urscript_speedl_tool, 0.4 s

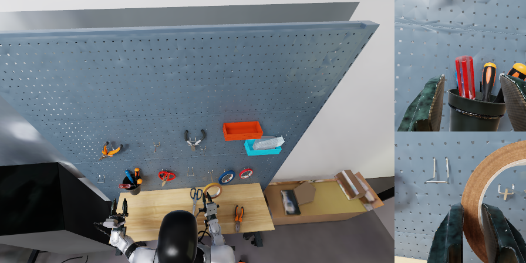R 40 892 333, -23 -9 97, 97 1 23, 18. L -390 856 287, -2 -48 88, 100 -6 -1, 45. Camera 1145, 0 75 66, 100 1 0

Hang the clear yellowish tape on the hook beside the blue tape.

speedl(in_tool([-0.051, 0.000, 0.096, -0.02, 0.14, -0.01]), a=5) # right
rq_move(255) # right
speedl(in_tool([0.000, 0.000, 0.000, 0.00, 0.00, 0.00]), a=5) # left
rq_move(111) # left
